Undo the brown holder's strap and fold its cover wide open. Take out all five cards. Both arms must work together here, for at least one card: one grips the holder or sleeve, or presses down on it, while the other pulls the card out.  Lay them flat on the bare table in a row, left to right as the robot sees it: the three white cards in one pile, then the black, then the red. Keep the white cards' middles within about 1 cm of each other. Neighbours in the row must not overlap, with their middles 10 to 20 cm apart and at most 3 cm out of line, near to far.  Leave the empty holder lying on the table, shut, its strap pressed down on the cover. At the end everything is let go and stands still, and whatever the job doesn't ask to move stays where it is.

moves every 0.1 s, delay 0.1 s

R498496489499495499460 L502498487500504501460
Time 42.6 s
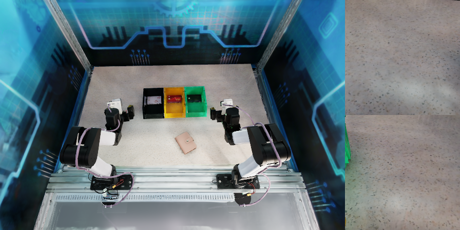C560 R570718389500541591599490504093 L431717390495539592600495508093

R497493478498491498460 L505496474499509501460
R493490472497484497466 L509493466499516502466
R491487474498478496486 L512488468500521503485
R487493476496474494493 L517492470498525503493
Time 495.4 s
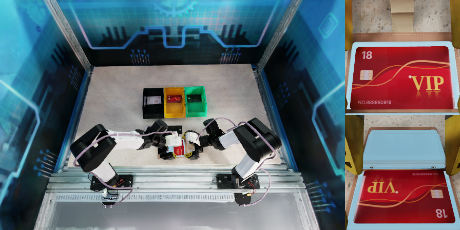C560 R514732335413548494493500600090 L504733334564577502504499400088

R507513495494503493500 L487507494498498506500
R507513495494503493500 L488507494498499506500
R507513495494503493500 L488507494498499506500
R507513495494503493500 L488508495498499506500
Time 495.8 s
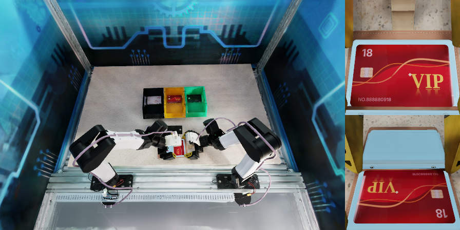C560 R514732335413548494493500600090 L503733334564577502505499400088

R507513495494503493500 L488507495498499505500
R507513495494503493500 L489507495498499505500
R507513495494503493500 L489507494498499505500
R507513495494503493500 L489507493498499505500
R507513495494503493500 L489507494498499505500
R507513495494503493500 L489507494498499505500
R507513495494503493500 L489507494498499505500
R507513495494503493500 L489507494498499505500
R507513495494503493500 L489507494498499505500
R507513495494503493500 L489508495498500505500
R507513495494503493500 L490508495499500505500
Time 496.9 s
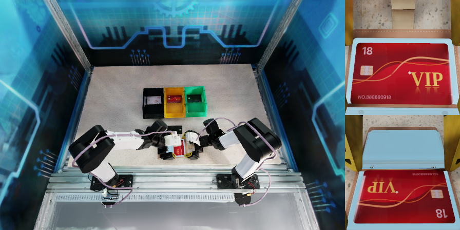C560 R514732335413548494493500600090 L503733334563577502505499400088

R507513495494503493500 L492508495499500504500
R507513495494503493500 L492508494498500504500
R507513495494503493500 L492510495498500505500
R507513495494503493500 L492512494498500505500
R507513495494503493500 L493513495497500505500
R507513495494503493500 L493513495497500505500
R507513495494503493500 L494513495497500505500
R507513495494503493500 L494513496497500506500
R507513495494503493500 L495514496497500506500
R507513495494503493500 L496514496497500506500
R507513495494503493500 L496514496497500505500
R507513495494503493500 L496514496497500505500
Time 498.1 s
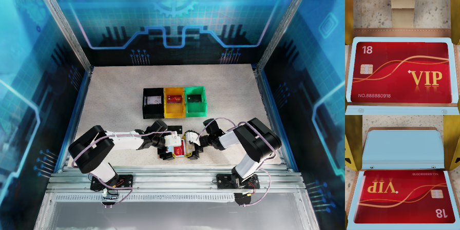C560 R514732335413548494493500600090 L503733334563578502505499400088

R507513495494503493500 L495514496497500505500
R507513495494503493500 L495514496497500505500
R507513495494503493500 L495514496497500505500
R507513495494503493500 L495514496497500505500
R507513495494503493500 L495514496497500505500
R507513495494503493500 L495514496497500505500
R507513495494503493500 L495514496497500505500
R507513495494503493500 L495514496497500505500
R507513495494503493500 L496514496497500505500
R507513495494503493500 L496514497497500505500
R507513495494503493500 L496515497497500505500
R507513495494503493500 L497515497497500505500
R507513495494503493500 L497515497497500505500
R507513495494503493500 L496515497497500505500
R507513495494503493500 L495514497497500505500
